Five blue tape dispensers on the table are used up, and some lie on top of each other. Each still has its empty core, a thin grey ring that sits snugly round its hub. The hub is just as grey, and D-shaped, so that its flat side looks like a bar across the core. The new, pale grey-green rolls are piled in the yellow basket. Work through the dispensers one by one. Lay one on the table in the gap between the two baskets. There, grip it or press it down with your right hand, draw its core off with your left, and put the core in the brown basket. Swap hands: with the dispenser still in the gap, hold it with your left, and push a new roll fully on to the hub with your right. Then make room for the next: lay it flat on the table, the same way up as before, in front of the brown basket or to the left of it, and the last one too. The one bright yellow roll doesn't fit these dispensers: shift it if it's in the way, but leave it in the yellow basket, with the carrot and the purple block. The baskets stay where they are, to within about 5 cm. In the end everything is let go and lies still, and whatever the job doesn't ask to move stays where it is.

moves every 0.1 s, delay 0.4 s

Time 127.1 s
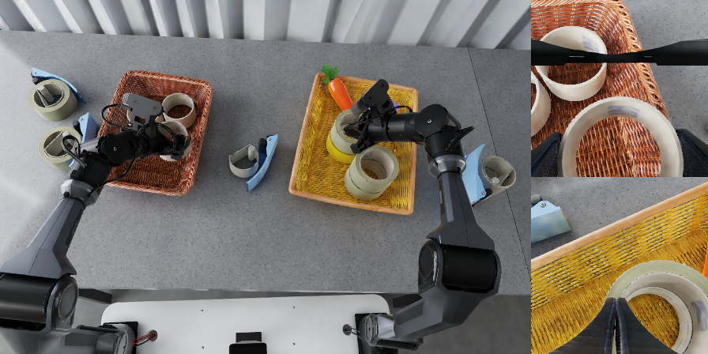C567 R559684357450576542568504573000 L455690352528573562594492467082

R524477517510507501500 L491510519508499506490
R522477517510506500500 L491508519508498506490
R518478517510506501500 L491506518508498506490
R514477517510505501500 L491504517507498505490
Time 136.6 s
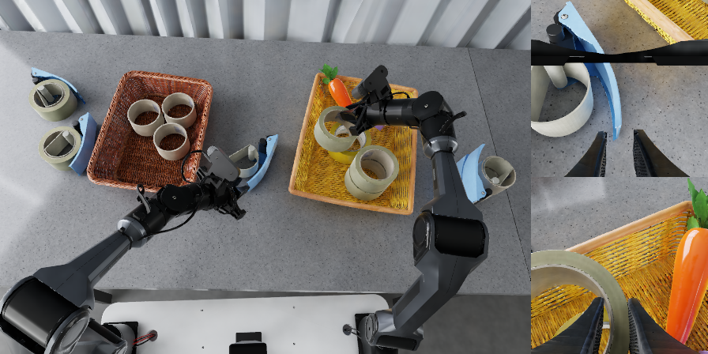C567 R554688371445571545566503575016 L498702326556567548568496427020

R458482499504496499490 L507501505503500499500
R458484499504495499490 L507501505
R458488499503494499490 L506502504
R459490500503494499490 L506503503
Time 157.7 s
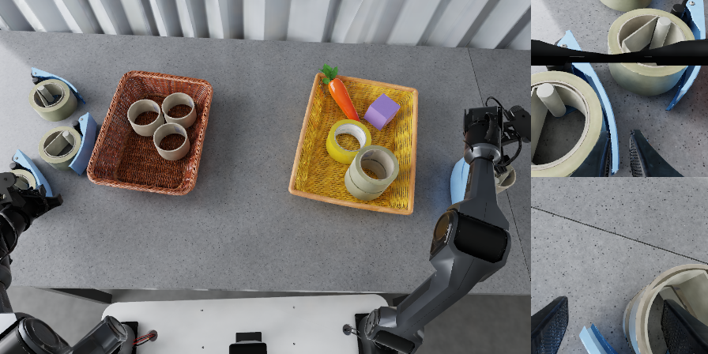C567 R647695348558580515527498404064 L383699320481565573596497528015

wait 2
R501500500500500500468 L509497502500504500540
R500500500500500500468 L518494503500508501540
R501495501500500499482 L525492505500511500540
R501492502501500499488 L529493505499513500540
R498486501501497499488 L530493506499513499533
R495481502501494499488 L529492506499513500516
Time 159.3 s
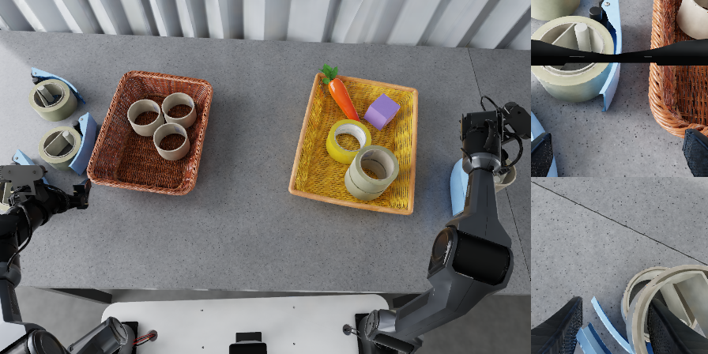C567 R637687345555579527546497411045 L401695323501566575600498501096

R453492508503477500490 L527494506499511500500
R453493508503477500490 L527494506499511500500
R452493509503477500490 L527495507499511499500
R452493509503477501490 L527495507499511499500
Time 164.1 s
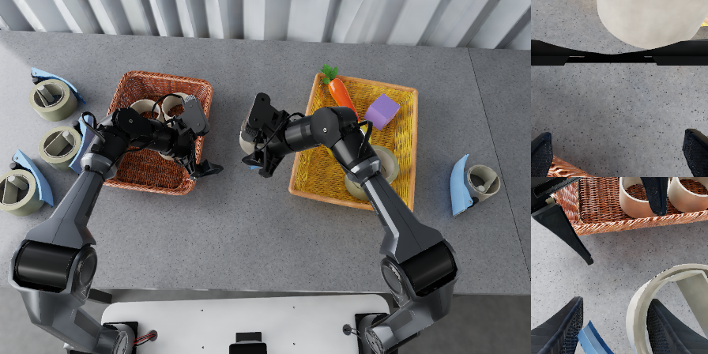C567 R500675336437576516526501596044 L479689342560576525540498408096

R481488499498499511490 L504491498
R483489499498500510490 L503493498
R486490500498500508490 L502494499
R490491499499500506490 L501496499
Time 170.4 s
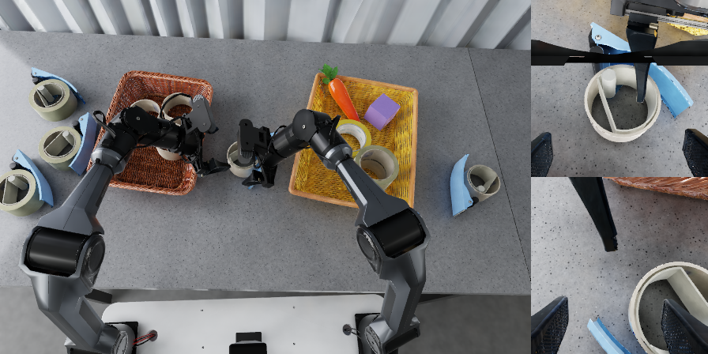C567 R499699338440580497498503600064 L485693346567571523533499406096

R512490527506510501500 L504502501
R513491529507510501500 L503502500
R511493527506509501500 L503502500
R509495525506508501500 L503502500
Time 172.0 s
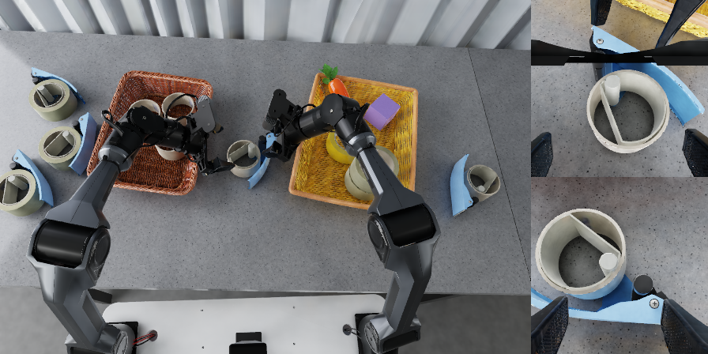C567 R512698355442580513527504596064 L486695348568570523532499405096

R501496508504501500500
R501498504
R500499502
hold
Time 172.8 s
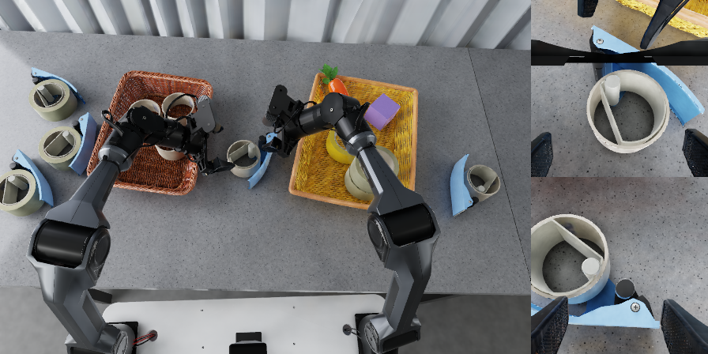C567 R512697358442579519529499596064 L486695348568570523532499405096

R499502500500500502460 L529510498498512507500
R498504501501499503470 L529513494497513508500
R498505501500500504483 L522512494497510507500
R498507501500500505500 L512514495498506505500
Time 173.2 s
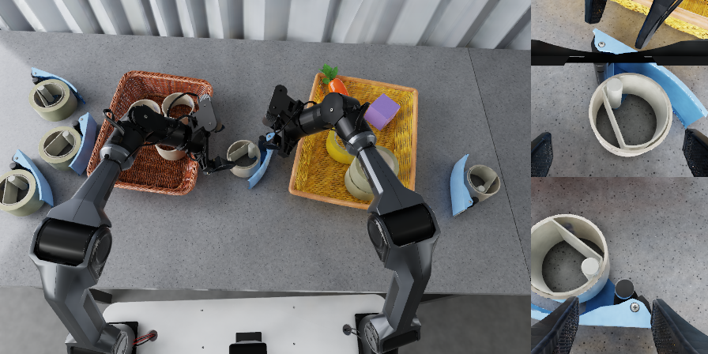C567 R512697358442579519529499596030 L489696350567571522529502404096

R497509501500500505500 L504515496498503503500
R497509500500500505500 L500514497499502502500
R497509500500500505500 L500512498
R497507500499500504500 L500509497
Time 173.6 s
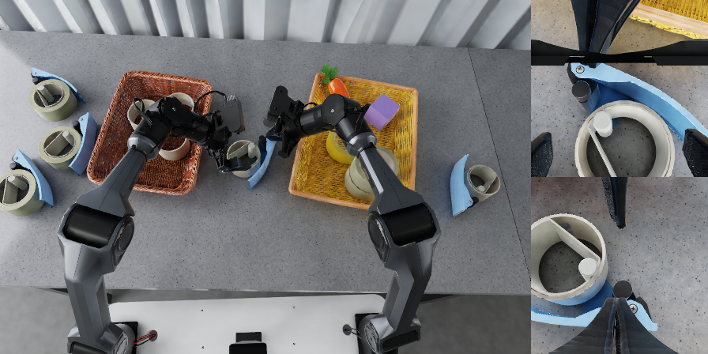C567 R512698359440578519528498596000 L498700349565575512518501402096

R498508500499500503500 L499508497
R498509499 L499508498
R498511498 L499508498
R498511498 L499506498
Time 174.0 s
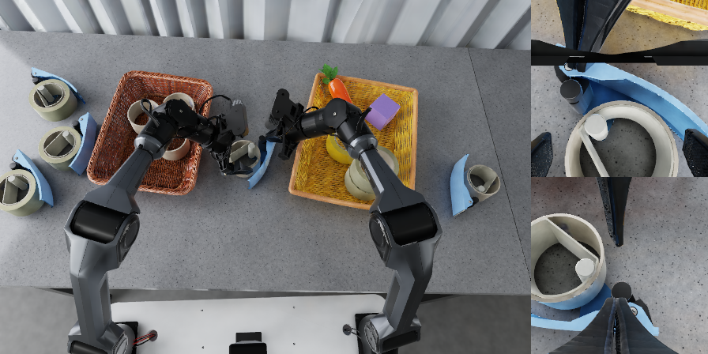C567 R512701359437575521528497596000 L499704349564576510515500401096

R498510498 L499503497
R498507497 L499501497
R498507497498500502500 L499501497
R499507496497500501500 L499500497
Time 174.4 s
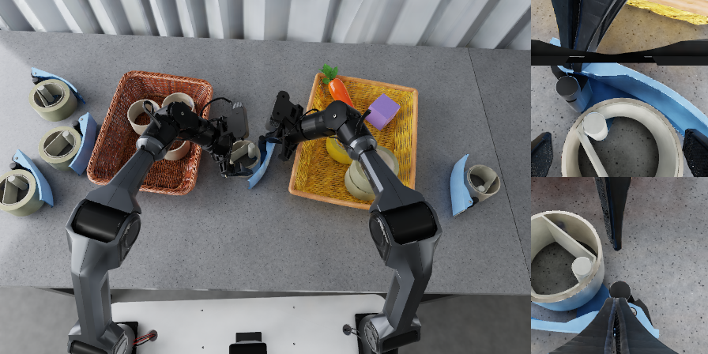C567 R511702360436574521528497596000 L499706349564576510515500401096

R499507496497500501500 L499500497
R499507496497500501500 L499500497
R499507496497500501500 L499498498
R499506496497500500500 L499497499
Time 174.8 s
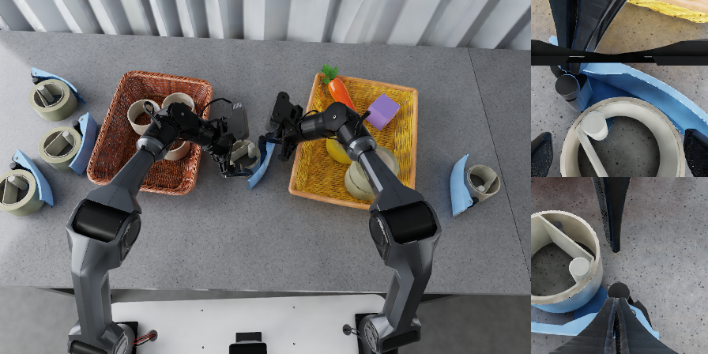C567 R511703360435573522528496596000 L499707349564576509515500401096

R499506496 L499497500
R499506496 L500498500
R499506496
R500505497
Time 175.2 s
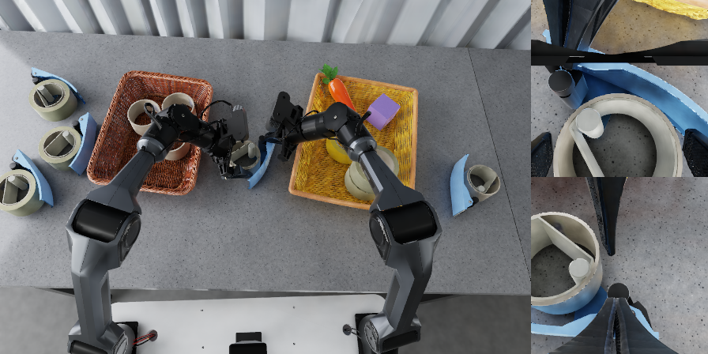C567 R511703360435573522529497596000 L499707348564577509515499401096

R500505497
R500505497
R501505497
R501504498
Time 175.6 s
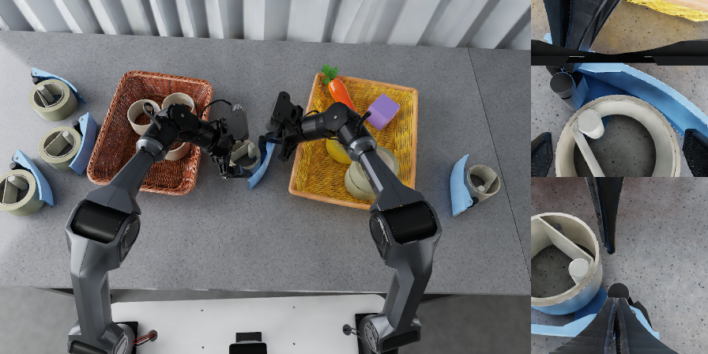C567 R511703360435573522529497596000 L499707348564577509515500401096

R501504498
R501504498
R501504499
R501504499
R500503498
R500503498
R501504499
R501503499
R501503499
R501503499
R501505499 L500500500500500501477
R500506499 L500500500500500501477
R500505498 L500500500500500500489
R501506499 L500500500500500500492
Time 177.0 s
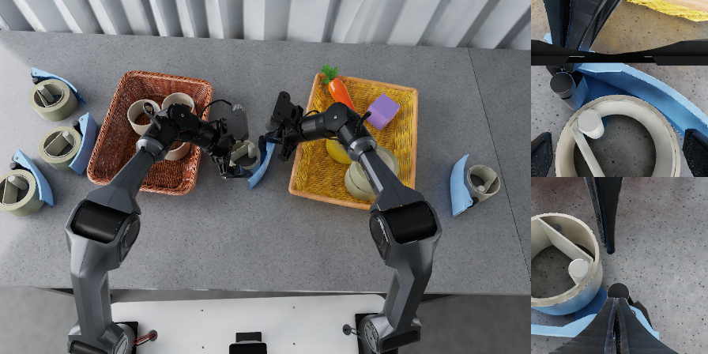C567 R511703360435573522530498596000 L499707348564577509515500401096

R501505499 L500490500500499500492
R501505499 L500481500500499500492
R500505499 L500472501500496500490
R500505498 L500466500500494500490
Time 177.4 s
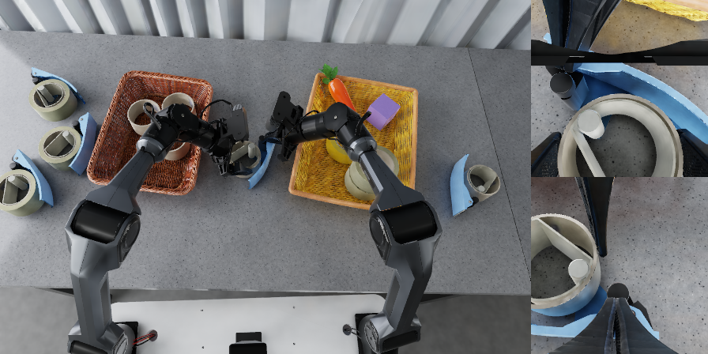C567 R511703360435572522530498595000 L499707348564577509515500401082

R501506499 L500465501500492499490
R501505499 L500465501500492499490
R500501500500500501500 L492471501499490499490
R498498501501500502500 L485475502499489500490
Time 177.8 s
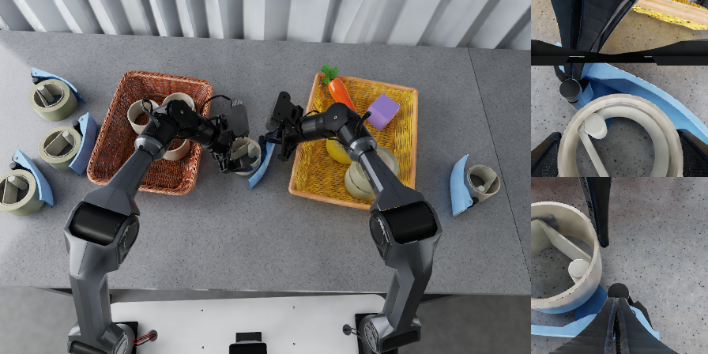C567 R511703360435572522530498595000 L499700349563577512518500402082

R496484504503501504500 L473482503499487500490
R494471507505502505500 L465489504499486500490
R500466505504505504500 L458495506499486500490
R507461503504507504500 L457497509500485500490
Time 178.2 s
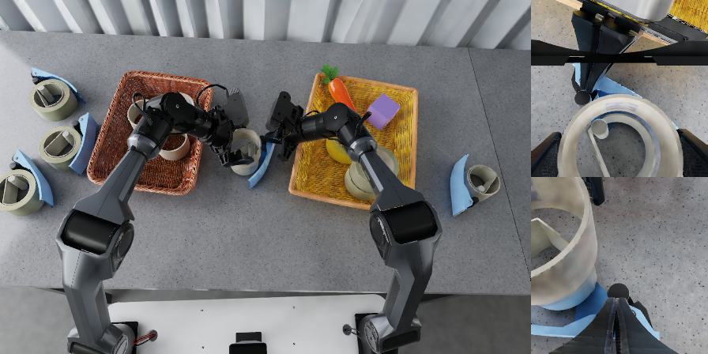C567 R511703360434572522530498595000 L498689348562577517527500404082

R518457498505509504500 L457498509501485500490
R527454495507510504500 L457500509501486500490
R535456495507512503500 L457502510500486500490
R538458496508513503500 L457503510500486500490
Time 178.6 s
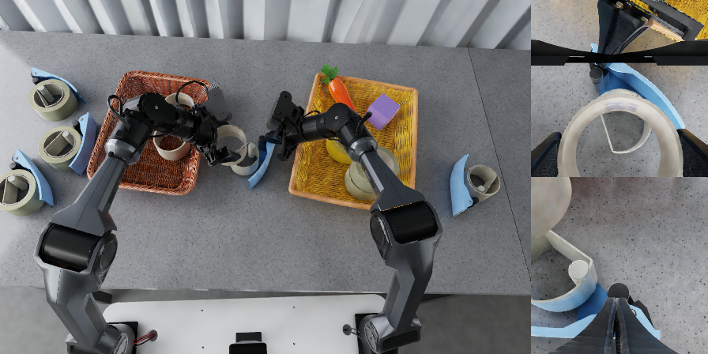C567 R512702359435572522533501594000 L487685347559577524539499408082

R539460496508513502500 L457505510500486500490
R540462496508513502500 L456506509500486500490
R540464497508513502500 L456507510500486501490
R541467497507513501500 L456507510500486501490
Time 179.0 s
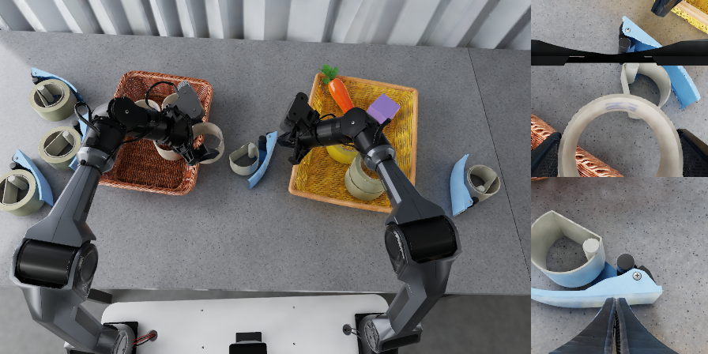C567 R522696354437572527542503590000 L474684347556577532551499414082

R541469496507513501500 L456508510500486501490
R541470495507513501500 L455509509500486500490
R540471494506512501500 L455509509500486500490
R540473494506512501500 L455510509500486500490
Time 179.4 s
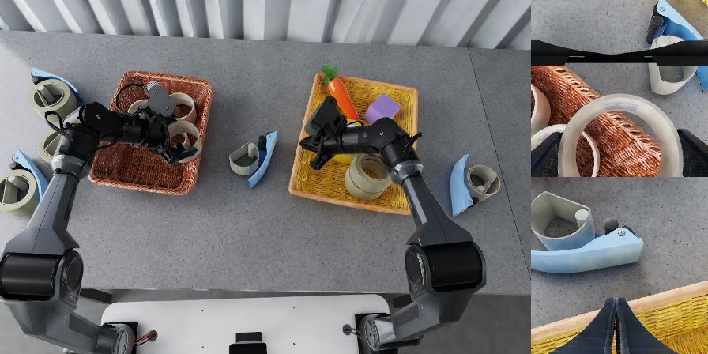C567 R533691350440572534552503585000 L462683347551577538560499420082

R541475493505512500500 L456510509500487500490
R542476493505512500500 L456510509500487500490
R542477493505512500500 L458512509500487501490
R542478493505512500500 L460513509500486501490
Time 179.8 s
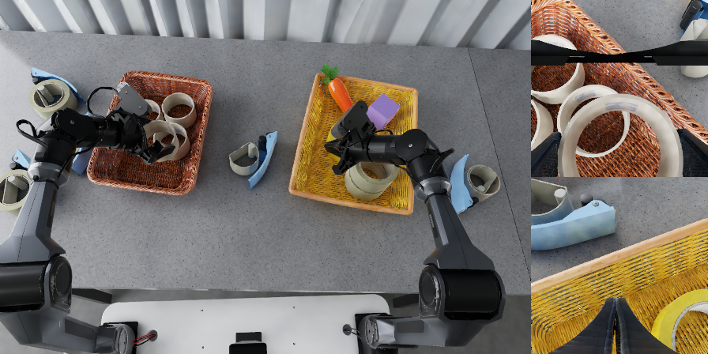C567 R549687346446572543564502577000 L447684348545577546572499431082

R542480493505513500500 L471517510500489501490
R542481493505513500500 L482521511500491500490
R540482494504512500500 L492526513500494500490
R537483495504510499500 L497529514500496500490
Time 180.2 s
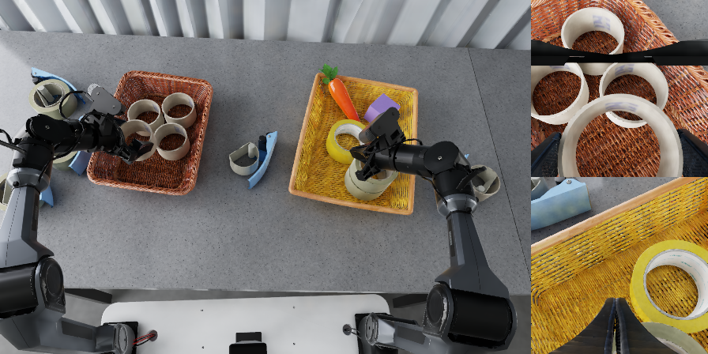C567 R563684342452573550573502568000 L434685349538577552581499441082

R530484497504508499500 L499528514
R525485499505507499500 L501527512
R521486501505506499500 L501524511
R519486502505505499500 L501522510
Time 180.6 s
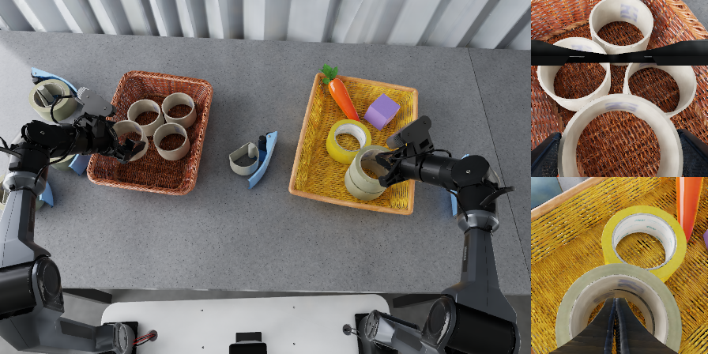C567 R576682338459573555581502558000 L431690351535576555585500447082

R516486503505504499500 L500520509
R514486503505504499500 L500519507
R513486504505503499500 L499518506
R511487505505503499500 L499516505
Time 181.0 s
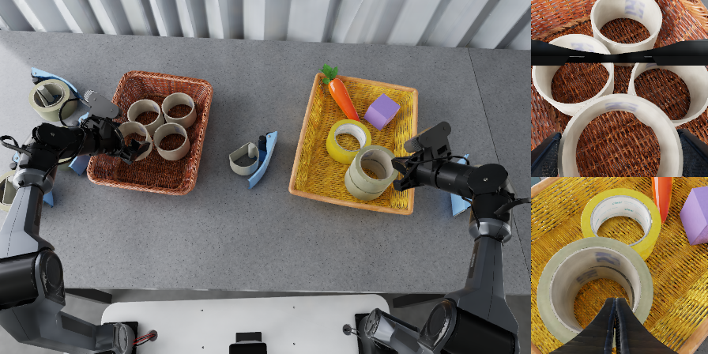C567 R583682335463573557585502552000 L432694353535576555585500447082

R510487505505502499500 L500517505
R511486505505503498500 L500518506
R510486505505502498500 L500517505
R508486506505502499500 L500515504
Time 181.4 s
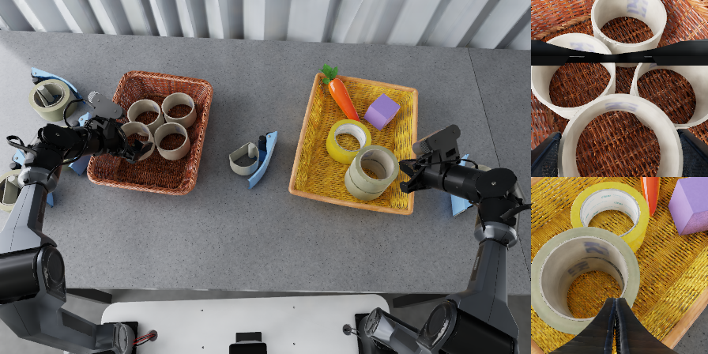C567 R586682334465573558587502550000 L433696354535576556585500447082

R506487507505501499500 L500513503
R505487508505501499500 L499513502
R504487508505501499500 L499513502
R504487508505501499500 L499512502
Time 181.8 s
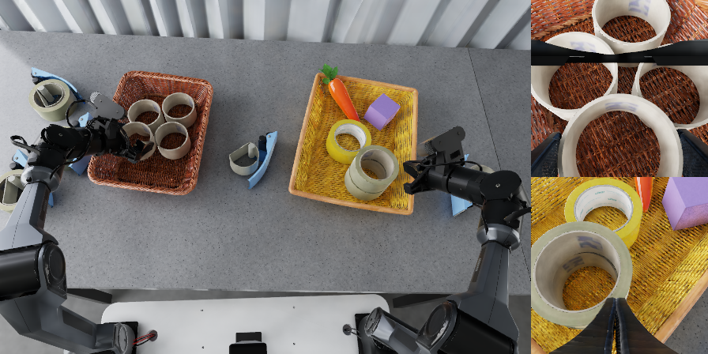C567 R588682333466574559588502548000 L433698355534576556585501447082

R504487508505501499500 L500510502
R503489507504501499500 L499505501
R502493505 L499502501
R502496503
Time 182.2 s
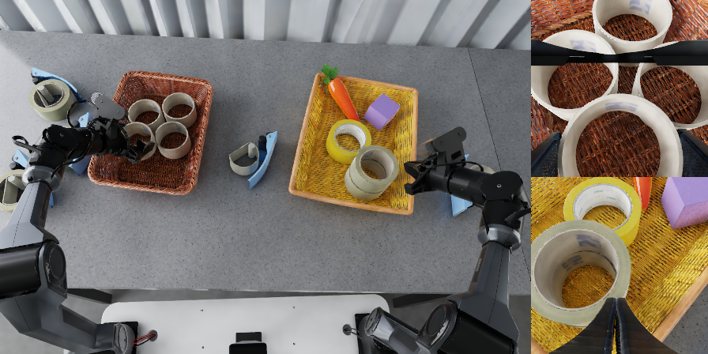C567 R588681333466573559588502548000 L433700355534576555585500447082

R501498502
hold
hold
hold
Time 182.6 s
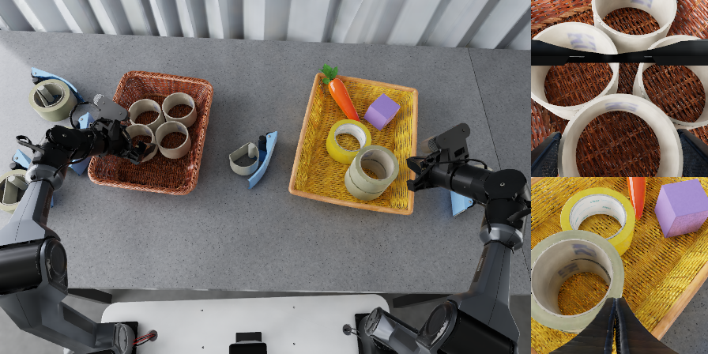C567 R589679335467572561588500548000 L433701356534577555585500447082

hold
R498502504500498500534 L499499500500500500514
R495503508500497500534 L499499500500500500513
R492505514500495500523 L500490500500500500508
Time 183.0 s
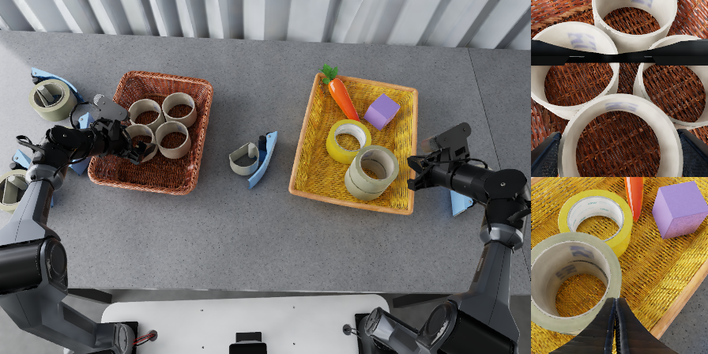C567 R589678335467572562588499547000 L433701356534577555585500448082

R489509518499494500505 L500481500
R488510520499493500500 L501475499
R488511520500493500500 L503472497500501499500
R489512518500494500500 L514478490501503499500
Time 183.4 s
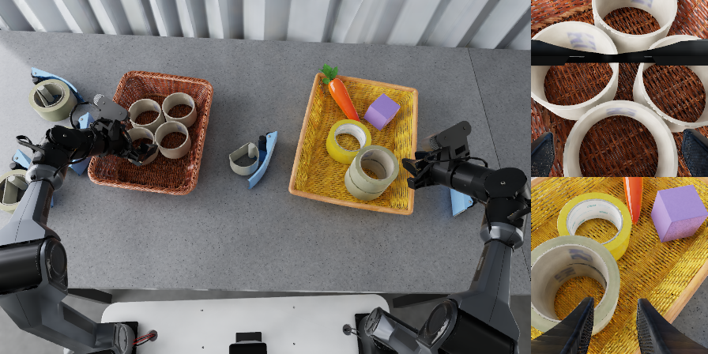C567 R588678337467571562587499549033 L433701356534577555585500448094

R490513515500494500500 L525486484501504498500
R493515511500495500500 L534493479501505498500
R495517507500496500500 L537499477501504497500
R496519503 L537500478502503497500
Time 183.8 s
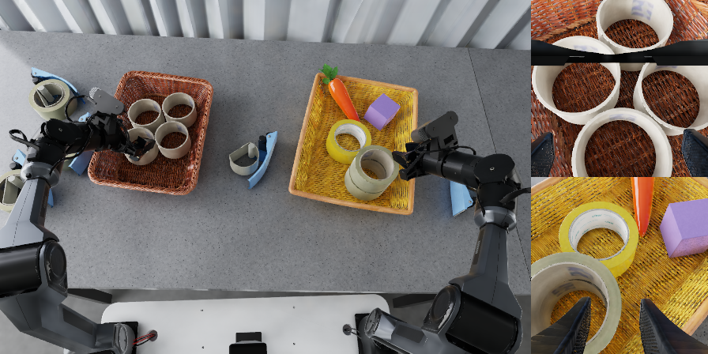C567 R585681343463571560584499554034 L433695356534576555585500447094

R496522499 L536500479502503498500
R496522498 L536500479502504498500
R496519497 L536501479502504498500
R496514497 L535501479502503497500
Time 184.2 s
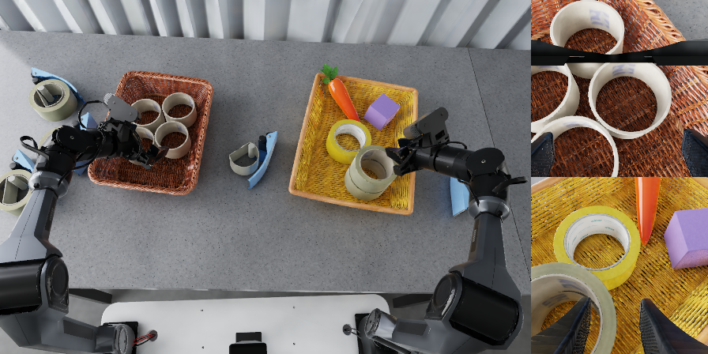C567 R583685347461570559582498557034 L445694349539575553582498442094

R496509496 L535501479502503497500
R496508496 L535502479502503497500
R496508496 L535502479502503498500
R496508496 L535503480502503498500
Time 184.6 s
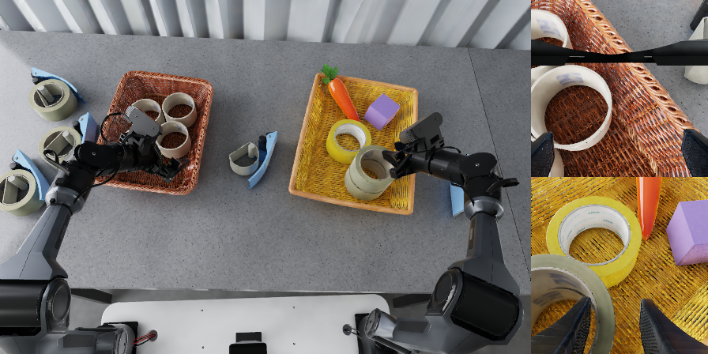C567 R583689347461570559582498557034 L456694343543573553579498439094

R496508496 L535503480502503498500
R497506496 L535503480501503497500
R498504497 L533503480501503497500
R498501498 L522503487
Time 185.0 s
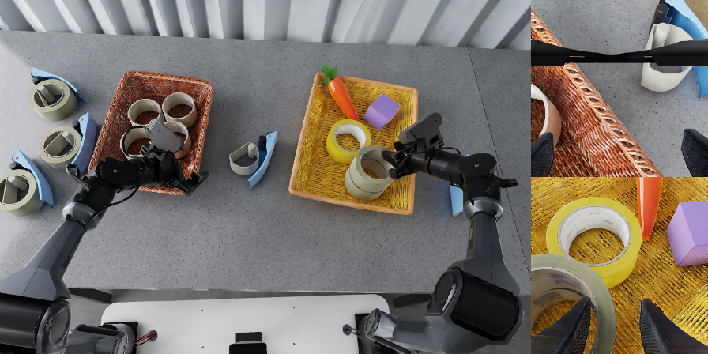C567 R583690347460570559582498557034 L470694335548570553575498434094

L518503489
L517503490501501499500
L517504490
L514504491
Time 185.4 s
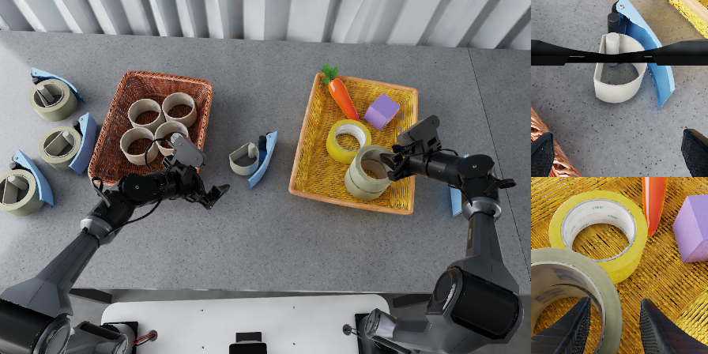C567 R582691346460571558582499558034 L482695329553568552572497431094

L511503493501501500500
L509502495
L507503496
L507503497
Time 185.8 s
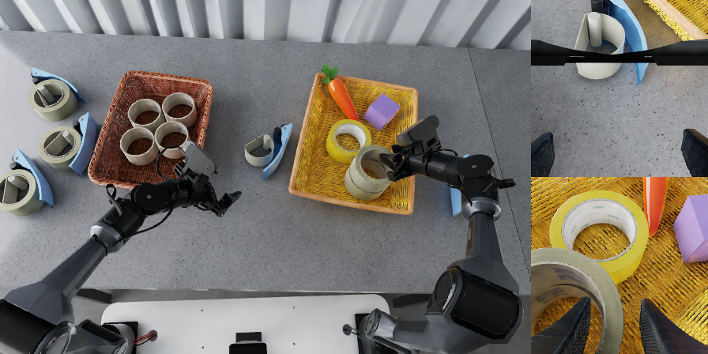C567 R582691346460571558581499558034 L488695325554566551571496430094

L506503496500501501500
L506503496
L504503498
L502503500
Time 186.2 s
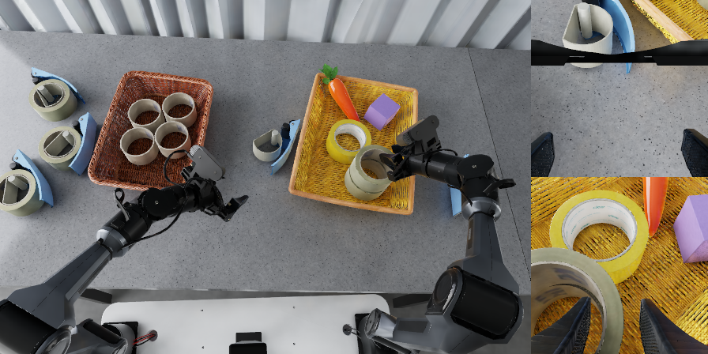C567 R582691346460571558581499558034 L491695324555566551570496429094

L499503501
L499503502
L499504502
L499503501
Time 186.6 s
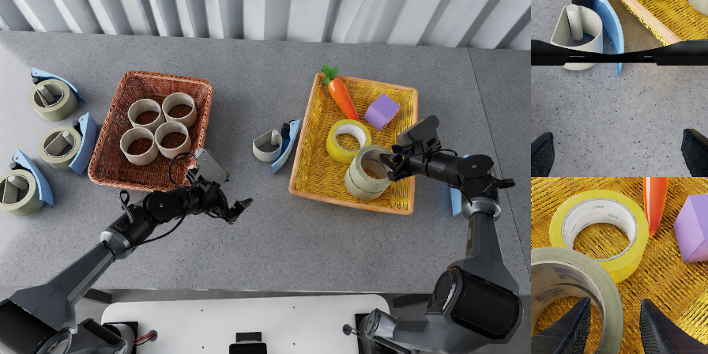C567 R582692346460571558581499558034 L493695322556566550570495428094

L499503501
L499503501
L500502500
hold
